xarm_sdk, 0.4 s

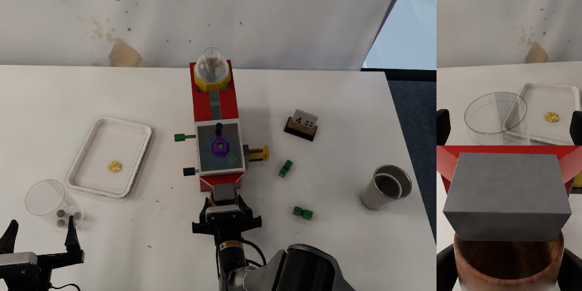R 297 -36 48, 92 11 -37, 12 -99 0, 75. L 185 325 197, 98 16 -12, 14 -98 -13, 100. Camera -5 -18 854, 50 0 -86, 2 -100 1
right.set_servo_cartesian([297.4, -36.3, 48.4, -179.9, -68.5, 6.6])
right.set_gripper_position(642)
left.set_servo_cartesian([185.2, 325.2, 197.0, -133.2, -79.8, -38.2])
left.set_gripper_position(850)

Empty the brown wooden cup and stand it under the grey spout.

right.set_servo_cartesian([298.4, -34.6, 44.6, -180.3, -67.6, 7.8])
right.set_gripper_position(540)
left.set_servo_cartesian([185.2, 325.2, 197.1, -133.2, -79.8, -38.2])
